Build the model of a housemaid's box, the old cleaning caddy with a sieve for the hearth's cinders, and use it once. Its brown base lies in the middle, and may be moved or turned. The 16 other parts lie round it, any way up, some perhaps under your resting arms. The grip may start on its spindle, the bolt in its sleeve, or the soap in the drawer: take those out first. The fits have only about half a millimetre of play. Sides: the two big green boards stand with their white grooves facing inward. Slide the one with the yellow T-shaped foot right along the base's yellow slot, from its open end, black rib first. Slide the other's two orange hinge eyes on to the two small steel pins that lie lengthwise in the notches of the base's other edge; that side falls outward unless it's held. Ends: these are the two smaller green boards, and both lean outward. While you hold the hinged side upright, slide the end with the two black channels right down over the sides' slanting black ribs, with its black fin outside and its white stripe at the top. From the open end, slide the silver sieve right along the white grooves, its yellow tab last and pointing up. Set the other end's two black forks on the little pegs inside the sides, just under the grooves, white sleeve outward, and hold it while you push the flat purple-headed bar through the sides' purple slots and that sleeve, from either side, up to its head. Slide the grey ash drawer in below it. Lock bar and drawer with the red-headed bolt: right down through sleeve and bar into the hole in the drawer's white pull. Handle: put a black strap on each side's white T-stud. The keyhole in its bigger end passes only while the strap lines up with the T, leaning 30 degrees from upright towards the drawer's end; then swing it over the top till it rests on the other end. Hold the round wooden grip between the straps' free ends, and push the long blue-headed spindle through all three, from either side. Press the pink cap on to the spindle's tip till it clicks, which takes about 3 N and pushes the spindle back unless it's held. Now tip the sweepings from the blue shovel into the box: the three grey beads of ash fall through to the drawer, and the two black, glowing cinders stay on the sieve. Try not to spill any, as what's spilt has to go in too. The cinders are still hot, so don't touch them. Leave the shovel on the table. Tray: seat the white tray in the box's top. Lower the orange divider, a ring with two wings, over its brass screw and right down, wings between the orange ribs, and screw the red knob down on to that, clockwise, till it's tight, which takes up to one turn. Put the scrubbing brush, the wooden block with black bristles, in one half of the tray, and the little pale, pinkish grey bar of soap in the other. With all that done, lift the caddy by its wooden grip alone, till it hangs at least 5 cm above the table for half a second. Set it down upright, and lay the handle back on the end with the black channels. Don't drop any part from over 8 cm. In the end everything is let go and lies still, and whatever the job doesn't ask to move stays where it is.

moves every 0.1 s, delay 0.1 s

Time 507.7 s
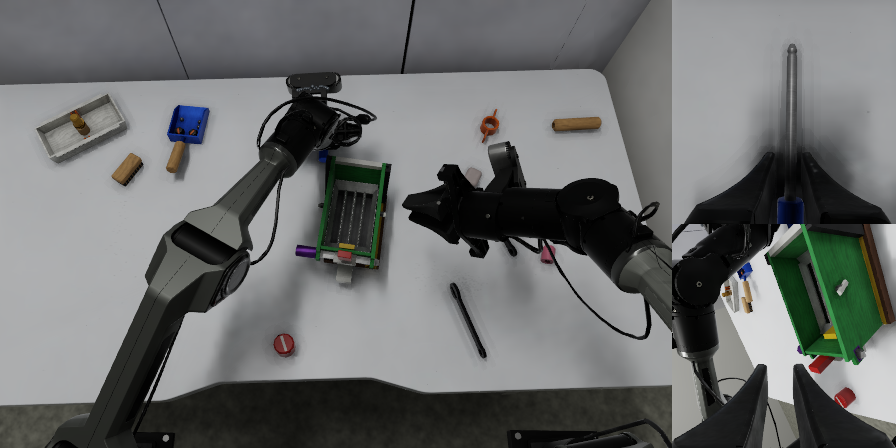C567 R525665327425556536542582460017 L494713385507589544600492500018

L501501500
L501501500
hold
L502502500500500500482
L501502500500500500482
L501501500500500500494
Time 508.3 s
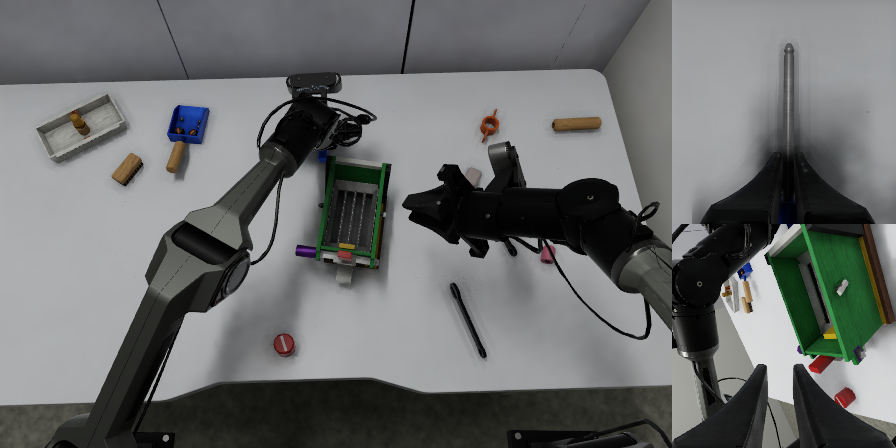C567 R525665327425556536542582460017 L494713385508589544600492500008

L501501499500500500494
L501501499500500500494
L501501499
L502501499
L502501499
hold
L501489499
L500476499
L493462498500504501494
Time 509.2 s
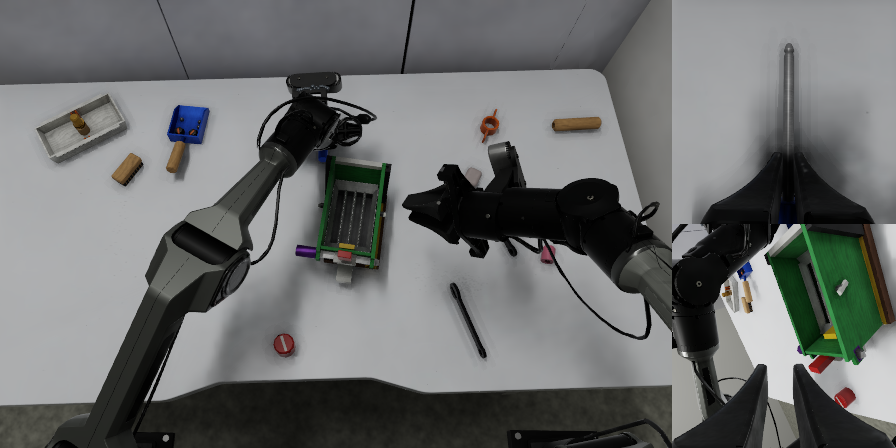C567 R525665327425556536542582460017 L494712385507589544600492500007

L487451497501508501494
L475448491502513502494
L465452485503516503494
L462475481504516503494
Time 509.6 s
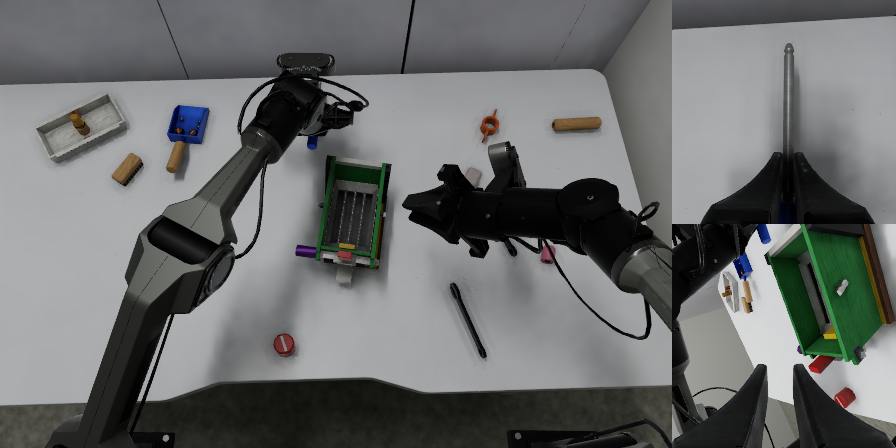C567 R525665327425556536542582460017 L489698383510590543599494490007

L465495480505515503494
L471507481504513502494
L476515478504510501494
L479517476504509501494
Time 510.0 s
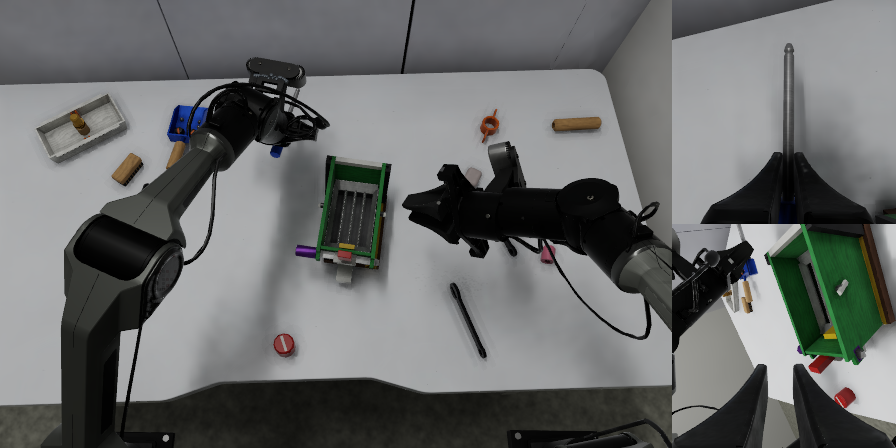C567 R525665327425556536542582460017 L477697376514589544597498474007

L480517476504507500494
L484518480503506500494
L488517484503504500494
L491514487503503500494
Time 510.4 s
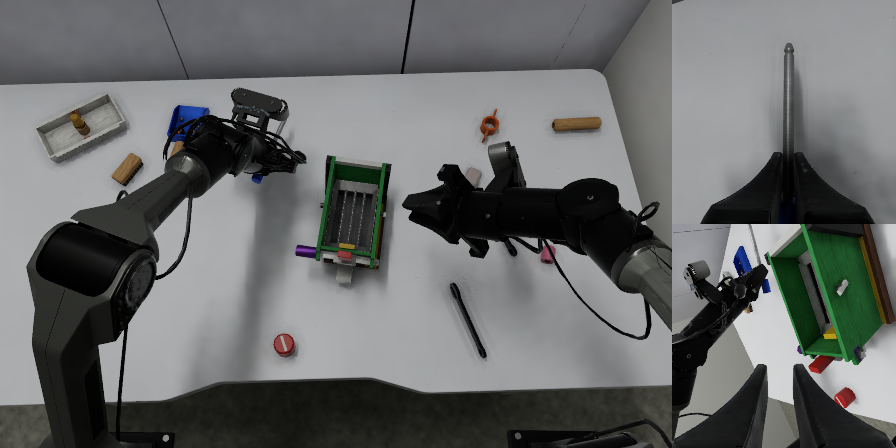C567 R525665327425556536542582460017 L470704368516588544594500466007

L494510490503502499494
L497508495
L499507499
L500507501
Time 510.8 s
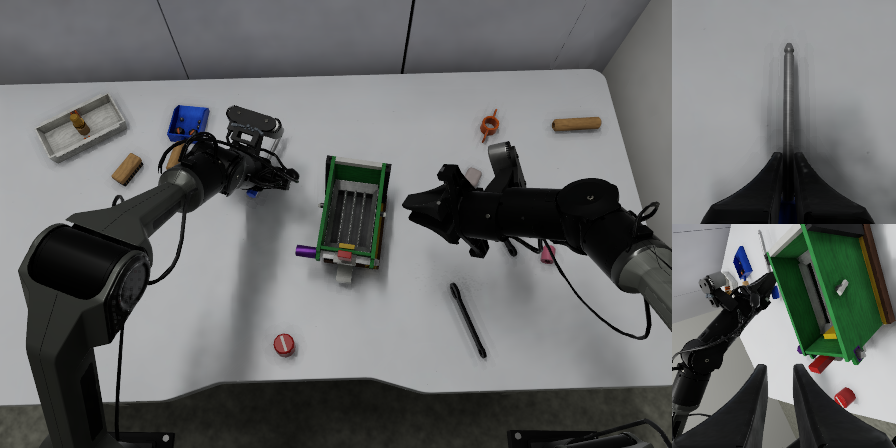C567 R525665327425556536542582460017 L468708365517587545594500465007

L500508500
L499510499
L499511498
L499512498
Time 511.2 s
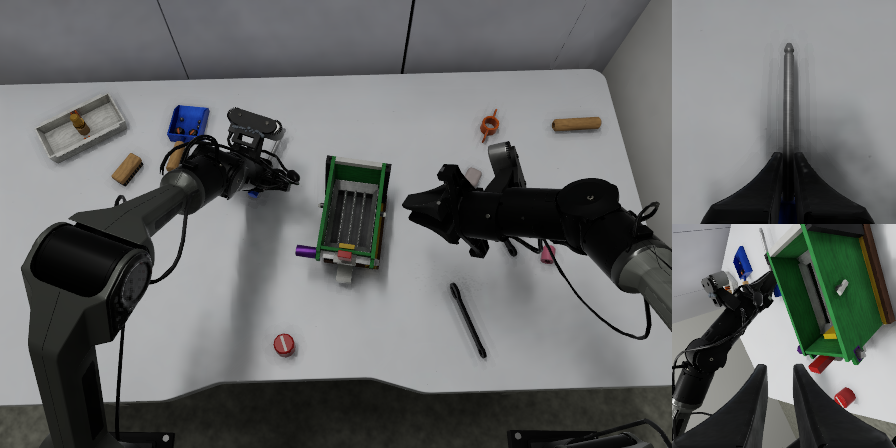C567 R525665327425556536542582460017 L468710366518587547593499464007

L499510498
L499507498
L499504499
L499503499
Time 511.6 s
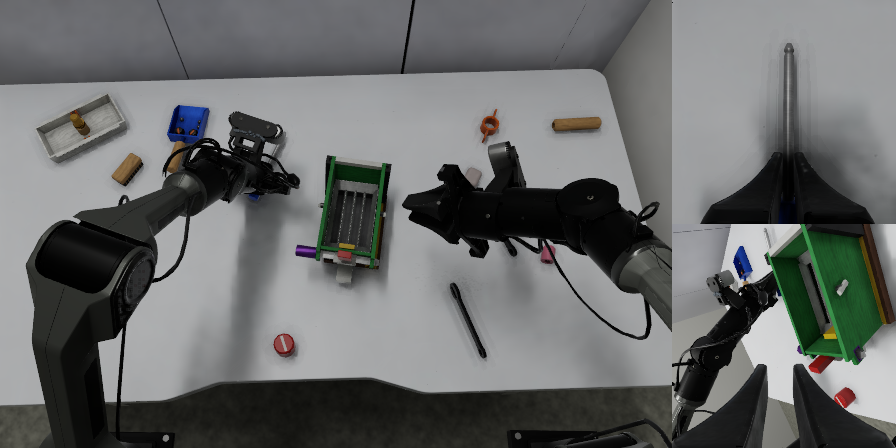C567 R525665327425556536542582460017 L468712365518587546593500464007

L499503499
L499503499
L499503499
L499502499
L499502499
L499502498
L499502498
L499502498
L499502499
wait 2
L500501499499500500528
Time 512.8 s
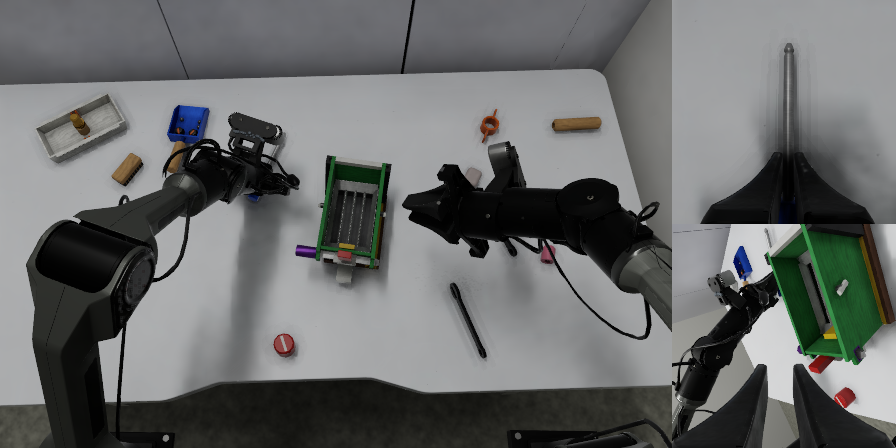C567 R525665327425556536542582460017 L468712365518587546593500464007

L500501499499500500528
L500501499499500501520
hold
hold
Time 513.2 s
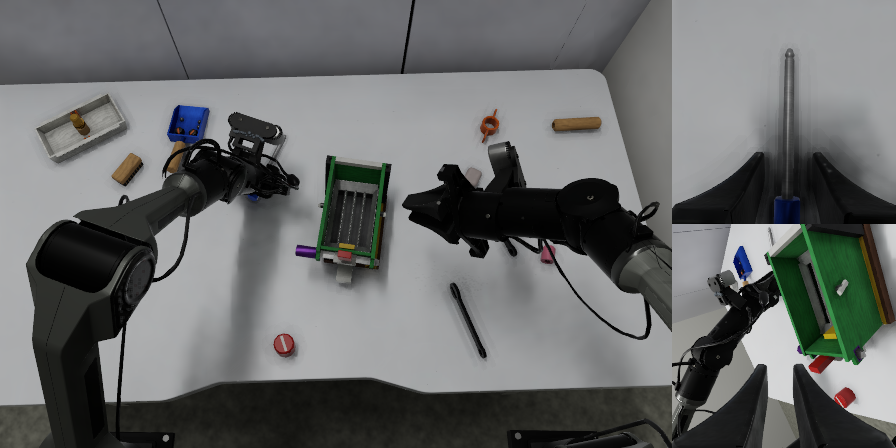C567 R525665327425556536542582460017 L468712365518587546593500464034

hold
hold
hold
hold
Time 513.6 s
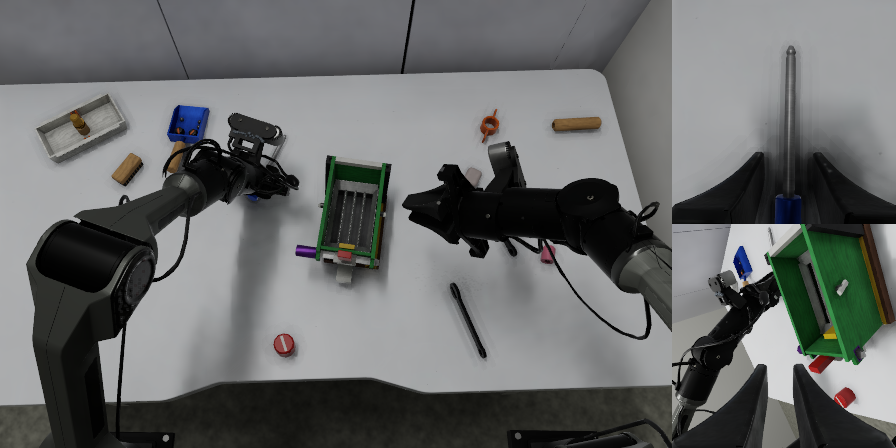C567 R525665327425556536542582460017 L468713365517587546593500464034

L499492497
L497484493
L496477489
L495475486
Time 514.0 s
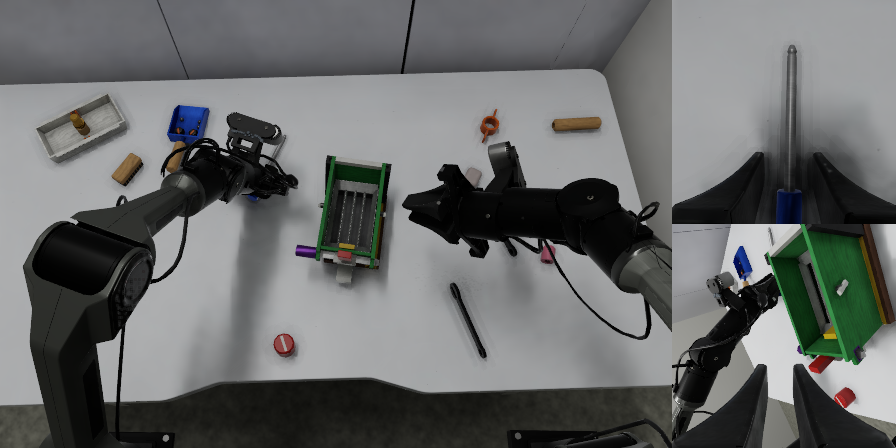C567 R525665327425556536542582460017 L467710364517587546594500465034

L496484489
L498493492
L499498495
L499500495
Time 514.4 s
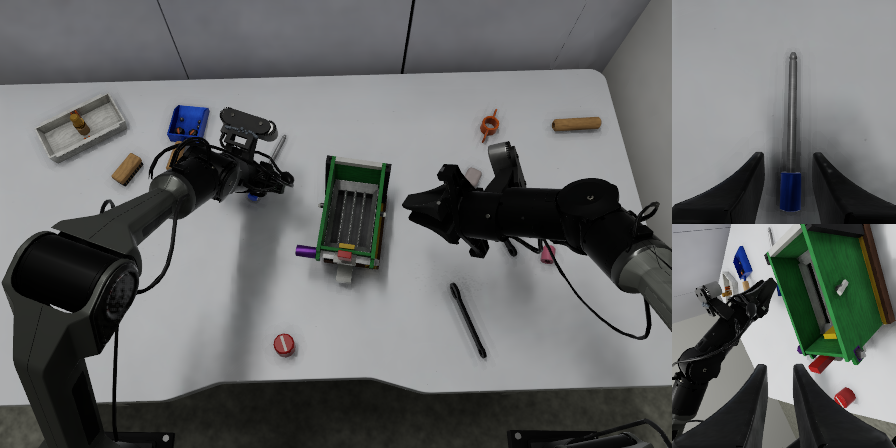C567 R525665327425556536542582460017 L466705362517587547594501465034

L500499496
L500499496
L500499496
L500499496
L500499496
L500499496
L500499496
L500499497
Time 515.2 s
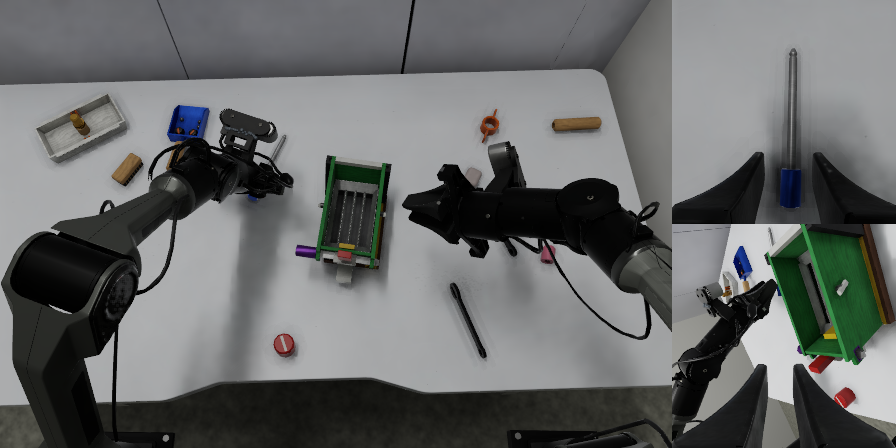C567 R525665327425556536542582460017 L466705362517587546594501465034

hold
hold
hold
hold
R500511493499494494514
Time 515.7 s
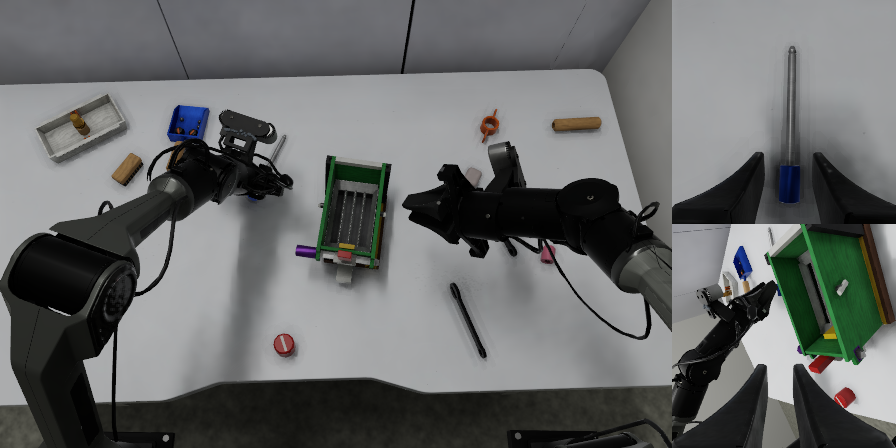C567 R525665327425556536542582460017 L466705361517587546594500465034

R499522485498489488514
R501530480498486484508
R501533478497484482500
R504533479497484482500
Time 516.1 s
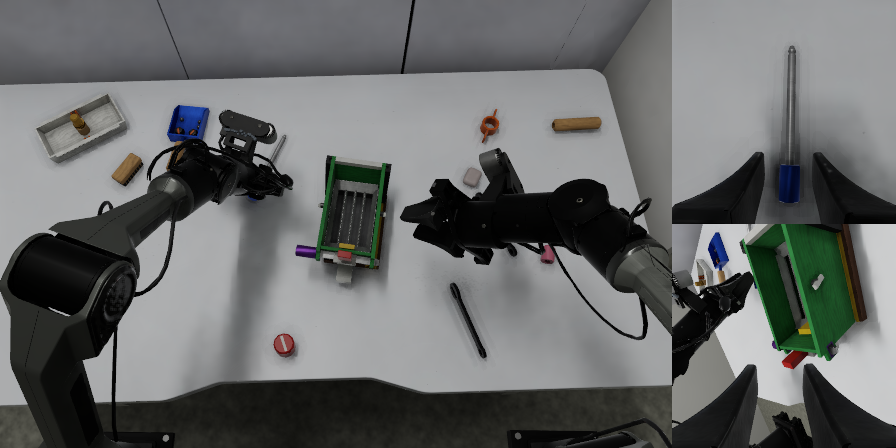C567 R526671323429565528555576465030 L466705361517587546594500465034

R507533480497484482500
R509531482498484482500
R510529483499484482500
R512527485499484482500
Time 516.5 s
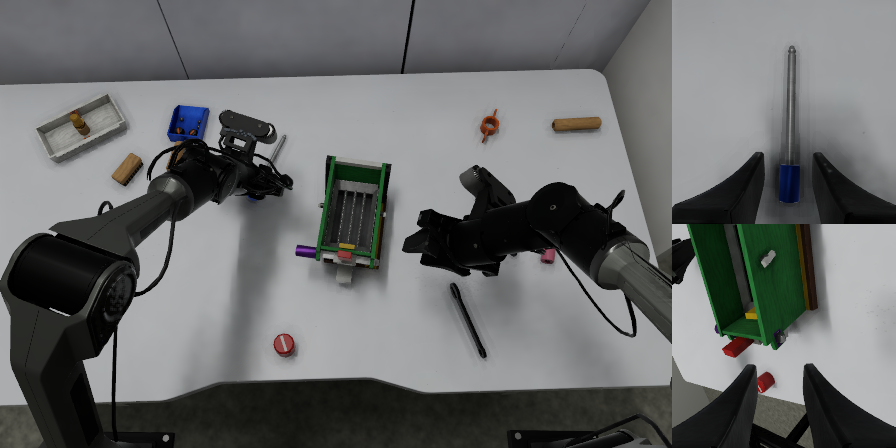C567 R528681316440578515574562475030 L466705361517587546594500465034

R514526486499484482500
R516525488500484482500
R517524489500484482500
R518522492501484482500
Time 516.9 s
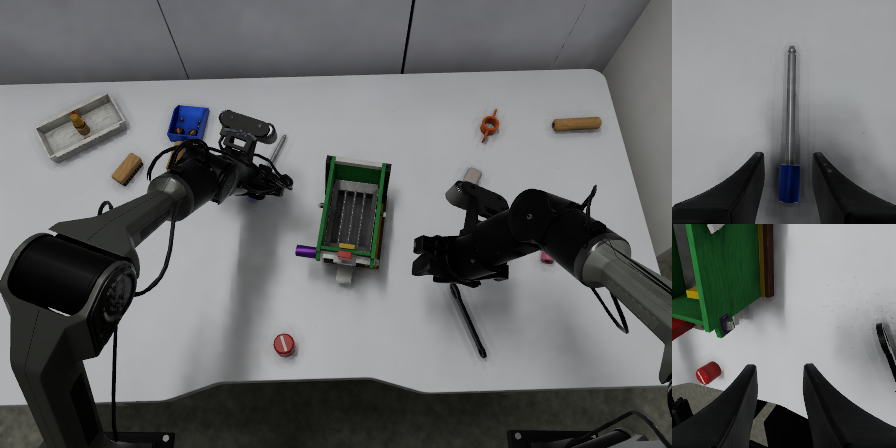C567 R533688312454589506588546491030 L466705361517587546594500465034

R519521493501484482500
R519519496501484482500
R519517498502485482500
R513512499501490487500
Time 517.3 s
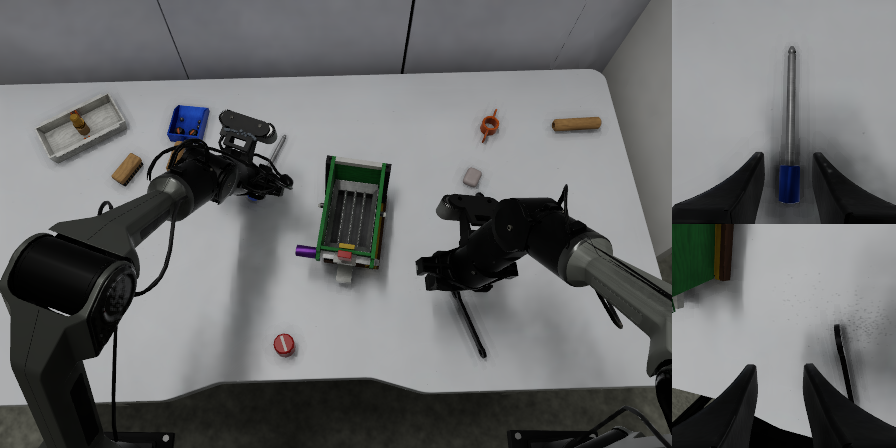C567 R539694309471596501595529508030 L466705361517587546594500465034

R512510501501491489500
R511509502501491490500
R511508502502491490500
R508506501501493492500
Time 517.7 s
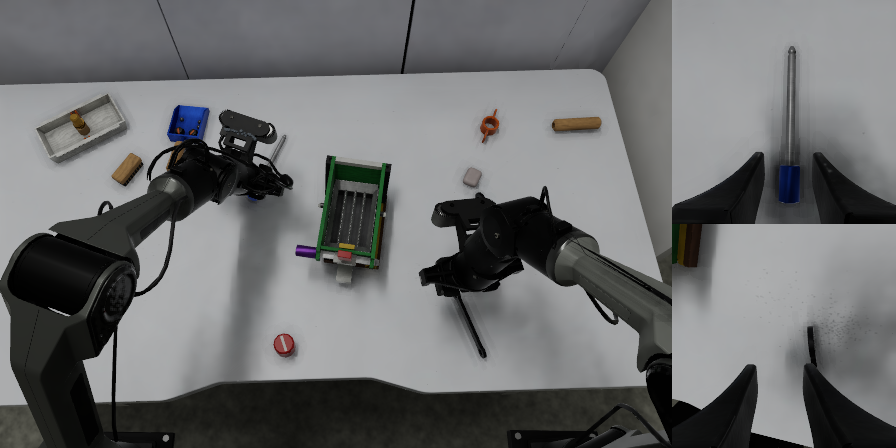C567 R543697309483599501597517520030 L466705361517587546594500465034

R507505502501494493500
R507506502501494492500
R508506503501493492500
R508506503501493491500
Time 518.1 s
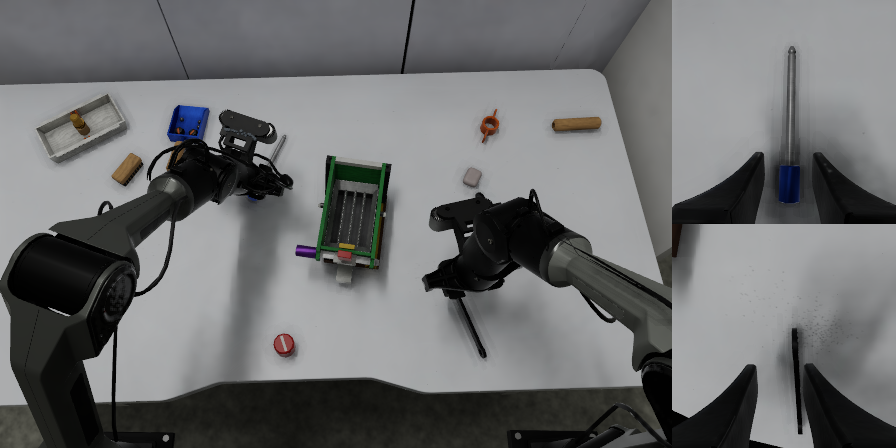C567 R545698310490600502596509528030 L466705361517587546594500465034

R507505503501494493500
R504504502501497495500
R502503502
R500502501
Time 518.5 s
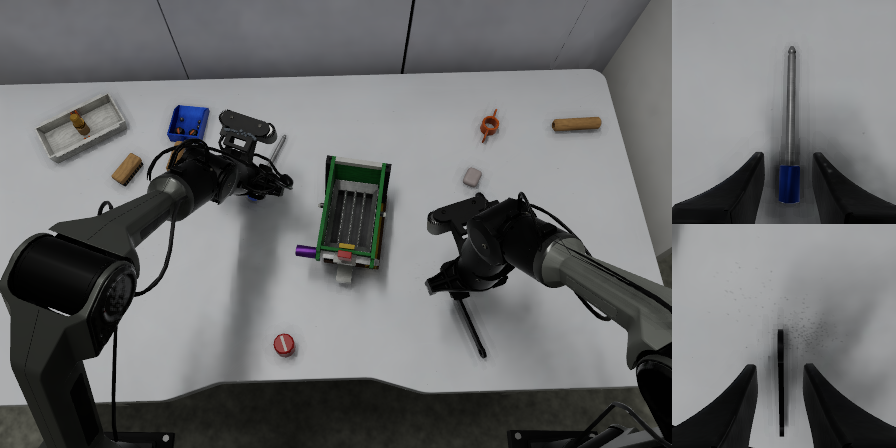C567 R547699310496600504594502533030 L466705361517587546594500465034

R499502500
R499502500
R500503500
R500503501
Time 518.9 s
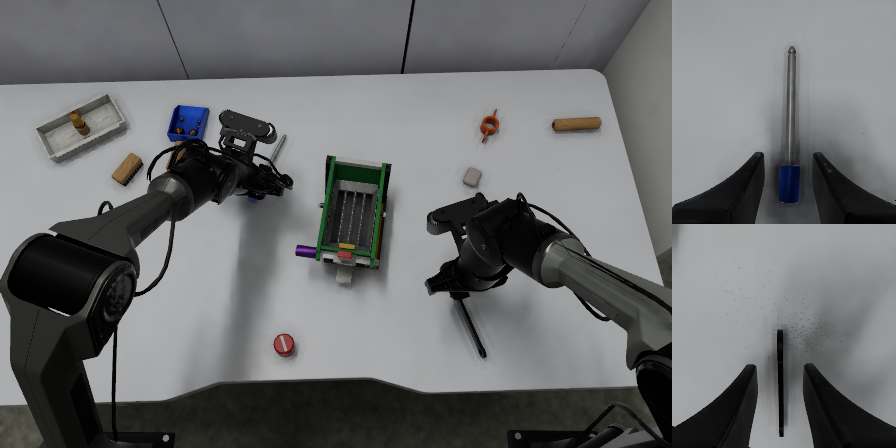C567 R547699310497600504594502533030 L466705361517587546594500465034

R500502501
R500503500
R500502501
R500502501
R500502500
R500502501
R500512501
R499519501
R500522501
R499521502
R500518502
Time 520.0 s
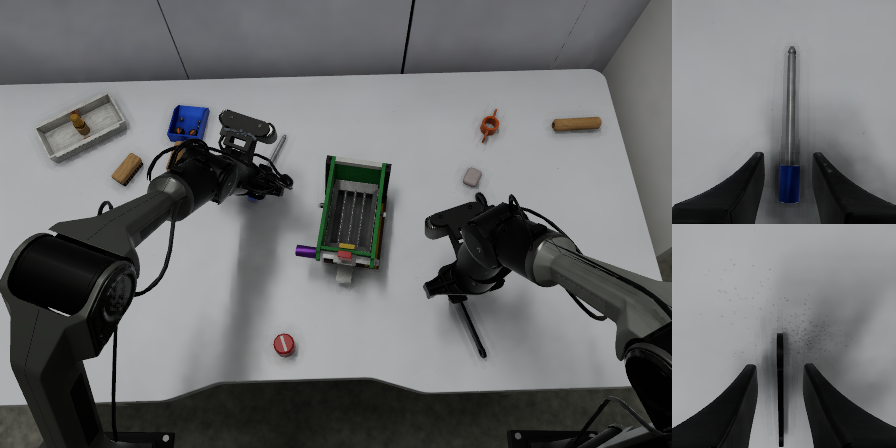C567 R547703310498600502594501534030 L466705361517587546594500465034

R500516502
R500514501
R500510501
R501510501
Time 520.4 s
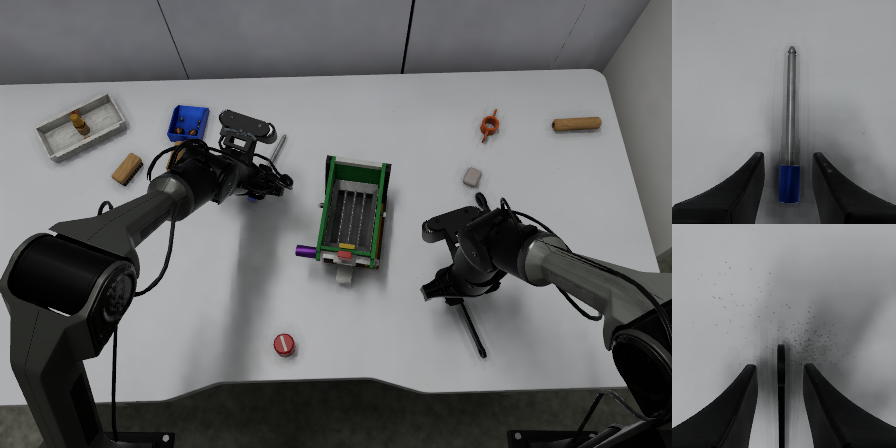C567 R547707310498600503594501534030 L466705361517587546594500465034

R501511501
R501513500
R501510500
R501507500
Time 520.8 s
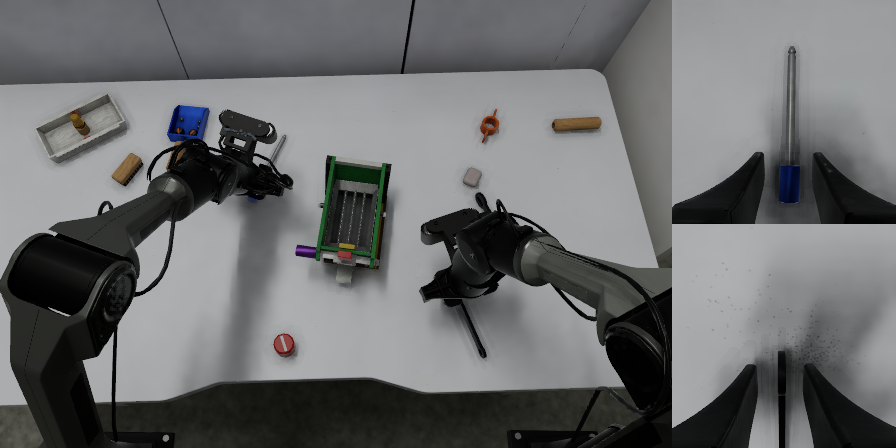C567 R547709310498600503594501534030 L466705361517587546594500465034

R501505501
R501505500
R501504500
R501504500
R501504500
R501504500
R501504500
R501504500
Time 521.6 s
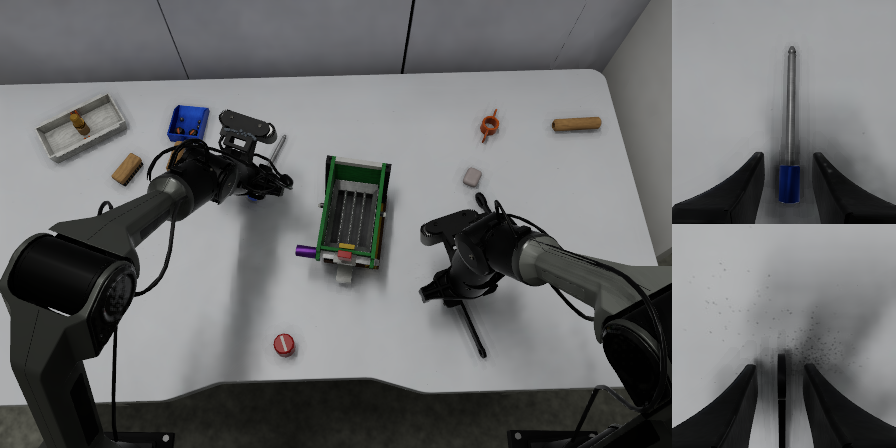C567 R547710311498600503594501534030 L466705361517587546594500465034

R501502500
hold
hold
hold
R500501500500500500470
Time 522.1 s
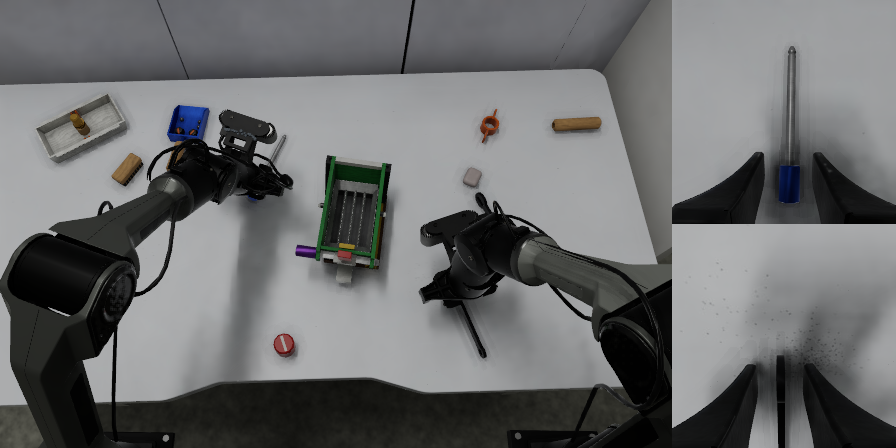C567 R547711310498600503594501534030 L466705361517587546594500465034

R500501500500500500470
R500500500500500500483
hold
hold
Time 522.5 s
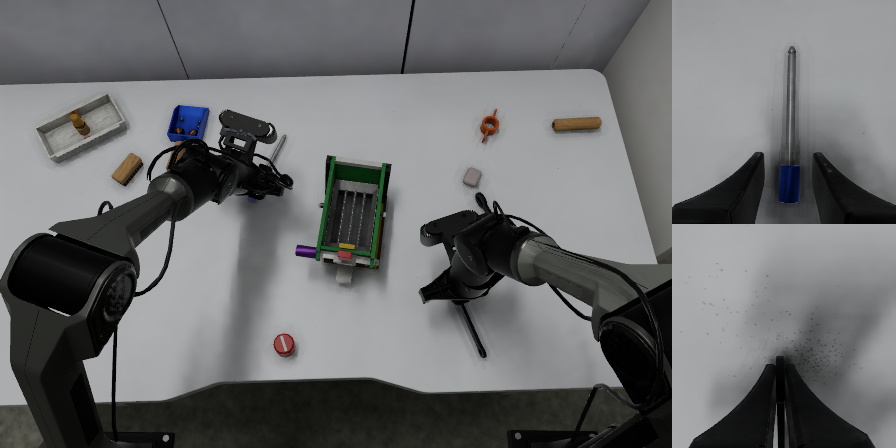C567 R547711311498600503594501534005 L466705361517587546594500465034

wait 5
R499487500 L507483488500497495500
R498473500 L515465477501495490500
R486463504500505506496 L520454466500494486500
R474458507500509511496 L521451461500493485500
R465464507499511514496 L517460460498494486500
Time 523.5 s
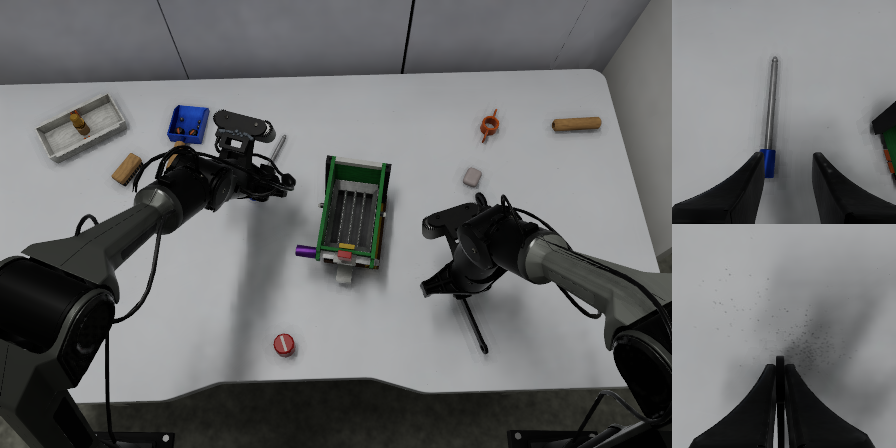C567 R546704312496600503595503531005 L470693354524584549594492468034

R463469506498511515496 L513467462497494487500
R465473505498510514496 L511473465496495488500
R461469506497511516496 L511471460496495487500
R456463507497512519496 L512468453496495485500
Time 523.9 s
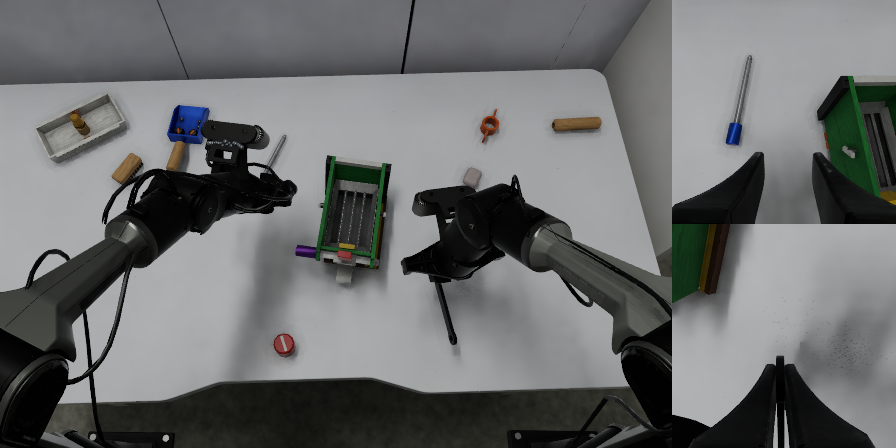C567 R536696314482598503597517519005 L475681343533580550594478474034

R451459507496511521496 L512466447495495483500
R450458506496510522496 L511467444494495481500
R454463505496508521496 L508473448494496483500
R459469504496507519496 L506479452494497484500
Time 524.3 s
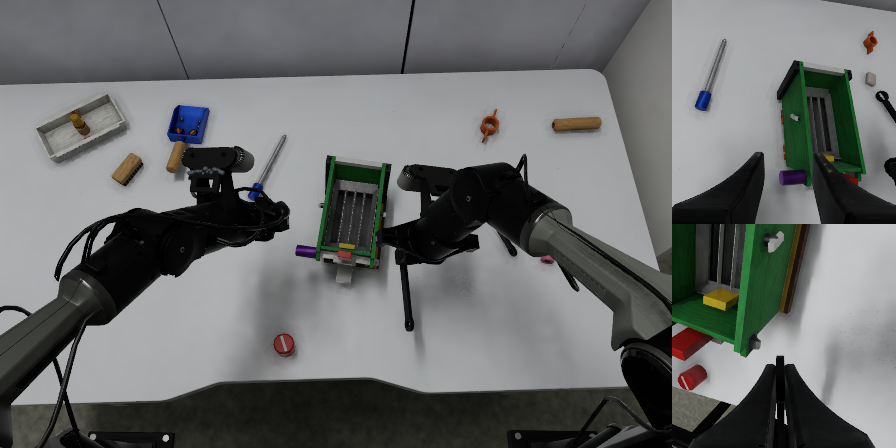C567 R522686318463593503593537506005 L478669327545574551589459480034

R464475504496506517496 L505483457494498486500
R461478505496506518496 L504491472495499491500
R457479506496506520496 L503497485496500496500
R466483505498504515496 L502501494
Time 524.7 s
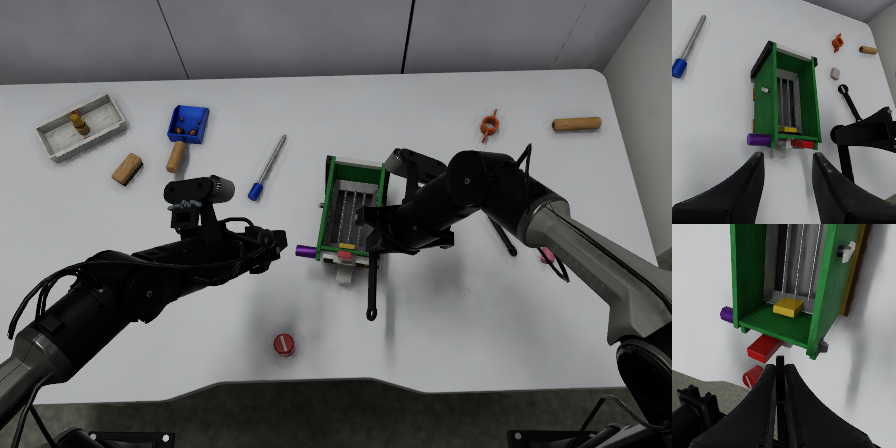C567 R511679319447585503585553495005 L480662315554568549583447483034

R465483509498505516496 L501502496
R463484512498506518496 L501502497
R470486510499505515496 L501502497
R472486512500506515496 L501502497
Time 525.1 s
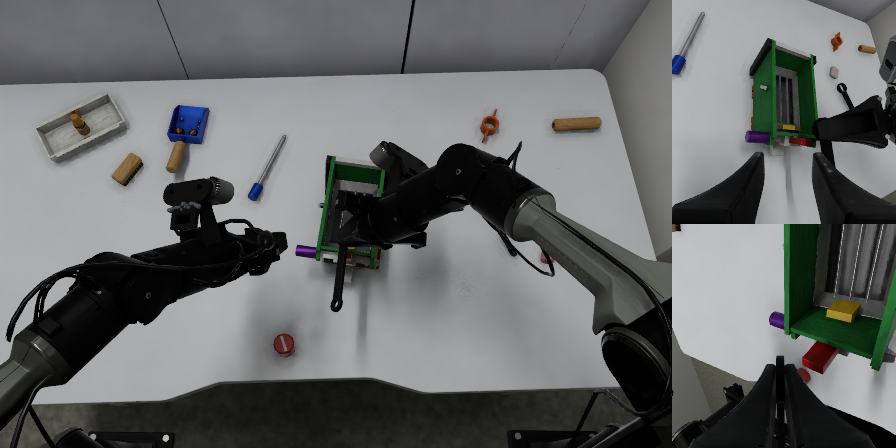C567 R501676321434575503574565487005 L480662314554568549583446484034

R474486514500507514496 L501502497
R475486515500507513496 L501502498
R481487511500505510496 L501502497
R484488510500505509496 L501502497
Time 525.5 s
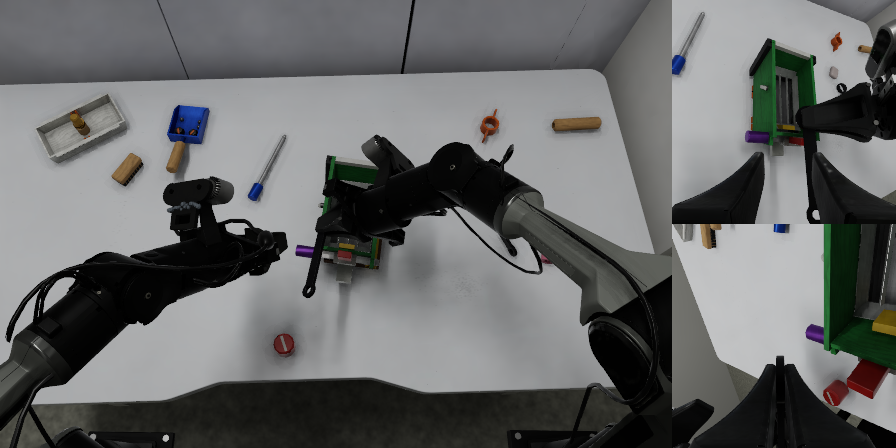C567 R494675325426567507564574480005 L480662314554568549583446484034

R485489510501504508496 L501502498
R486489510501504508496 L501502498
R487489509501504507496 L501502497
R488489508501503507496 L501502498
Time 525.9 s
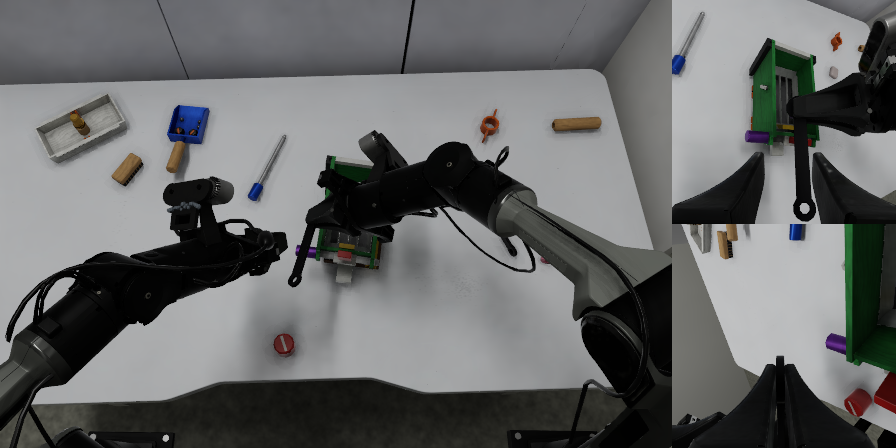C567 R491674327422562511558577475005 L480662314554568549583446484034

R488489508501503506496 L501502498
R488490508501503506496 L501502498
R490490507501503505496 L501502498
R492491505501501504496 L501502498
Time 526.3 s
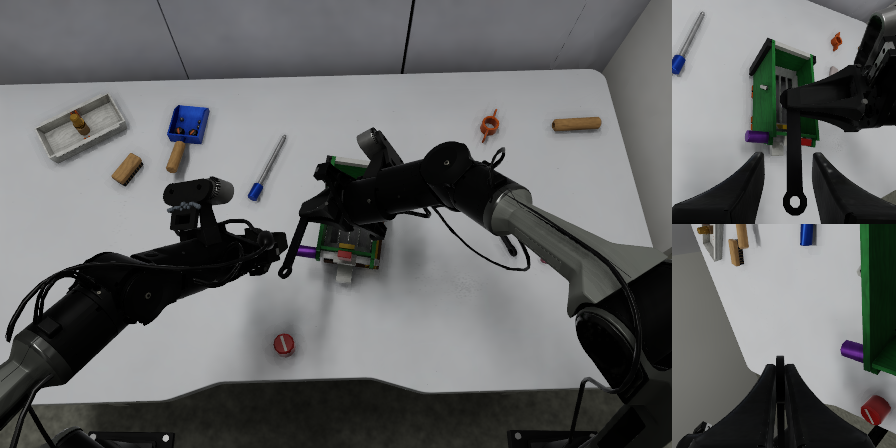C567 R489673330420558514553580471005 L480662314554568549583446484034

R494492503502500503496 L501502498
R495492502502500503496 L501502498
R495492501502500503496
R496493501
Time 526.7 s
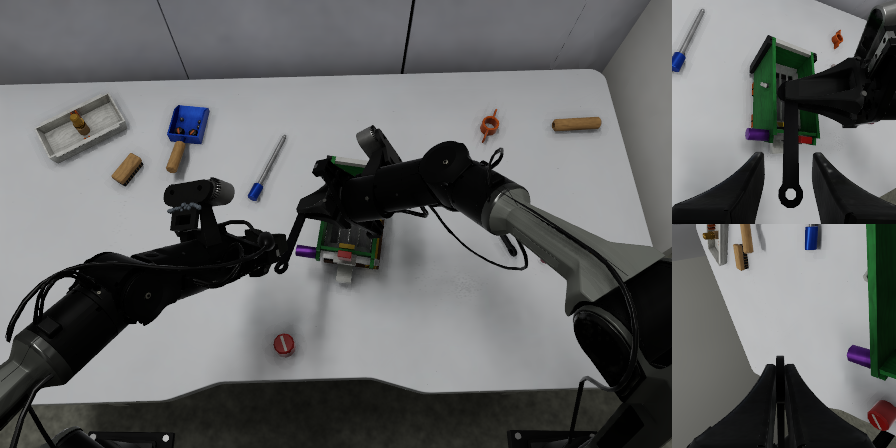C567 R488672330420558515552580471005 L480663314554569548583446484034

R496494500
R496494500
R497494500
R497495500
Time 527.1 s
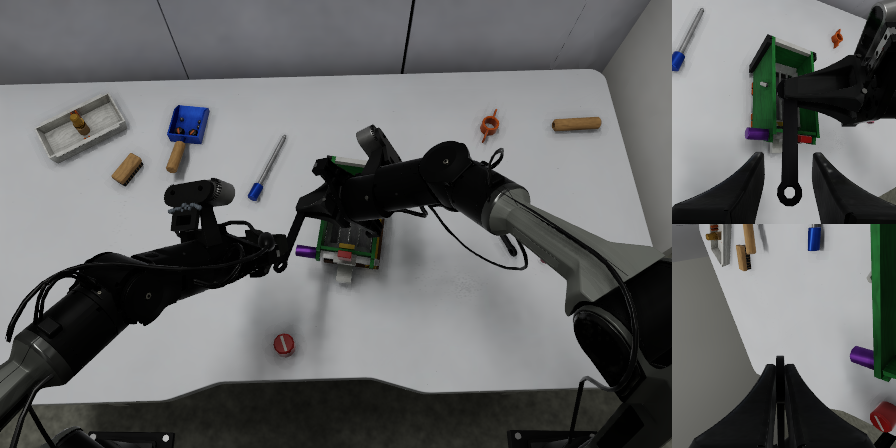C567 R488672331419557515552581471005 L480663314554569548583446484034

R497495500
R497494500
R497494500
R497495500
R497494500
R497494500
R497494500
R497494500 L505506505500500499500
R497494500 L510511509
R497495500 L512512511501500498500
R497495500 L511510511
